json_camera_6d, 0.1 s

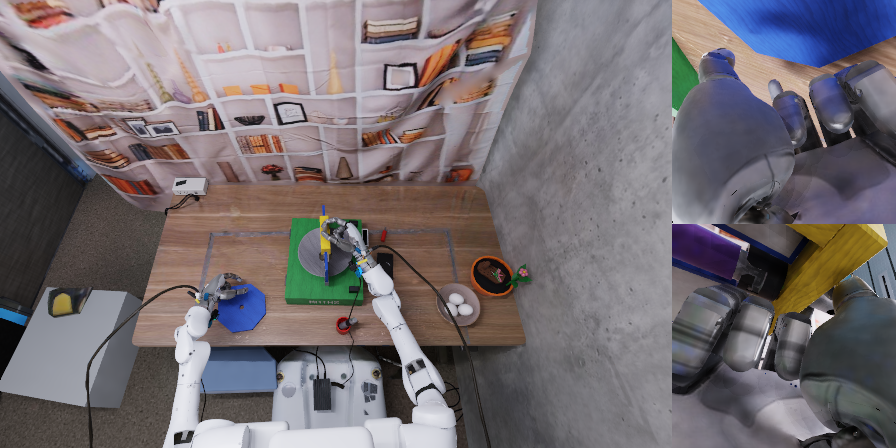R -44 19 1144, -97 -12 -21, 1 83 -56, 11, tips -45 -153 228, -45 -172 228, -19 -137 132, 1 -142 128, 18 -151 119. L -361 239 1301, 55 32 77, -61 -49 63, 45, tips -83 137 223, -82 193 223, -42 139 132, -21 145 131, -2 149 119. Camera 1304, 1 -49 -87
{"right": {"position": [-0.044, 0.019, 1.144], "rotation": [-0.244, 0.543, 0.803, 0.015, 0.830, -0.557], "gripper": 0.011, "thumb": [-0.045, -0.153, 0.228], "index": [-0.045, -0.172, 0.228], "middle": [-0.019, -0.137, 0.132], "ring": [0.001, -0.142, 0.128], "little": [0.018, -0.151, 0.119]}, "left": {"position": [-0.361, 0.239, 1.301], "rotation": [-0.576, 0.814, 0.077, -0.605, -0.487, 0.629], "gripper": 0.045, "thumb": [-0.083, 0.137, 0.223], "index": [-0.082, 0.193, 0.223], "middle": [-0.042, 0.139, 0.132], "ring": [-0.021, 0.145, 0.131], "little": [-0.002, 0.149, 0.119]}}

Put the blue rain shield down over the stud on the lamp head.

{"right": {"position": [-0.044, 0.019, 1.144], "rotation": [-0.245, 0.542, 0.804, 0.015, 0.831, -0.556], "gripper": 0.000, "thumb": [-0.045, -0.153, 0.228], "index": [-0.044, -0.171, 0.228], "middle": [-0.019, -0.138, 0.131], "ring": [0.001, -0.142, 0.128], "little": [0.018, -0.151, 0.119]}, "left": {"position": [-0.361, 0.239, 1.302], "rotation": [-0.576, 0.814, 0.076, -0.605, -0.488, 0.629], "gripper": 0.048, "thumb": [-0.082, 0.138, 0.222], "index": [-0.082, 0.192, 0.223], "middle": [-0.042, 0.139, 0.132], "ring": [-0.021, 0.145, 0.131], "little": [-0.002, 0.149, 0.119]}}
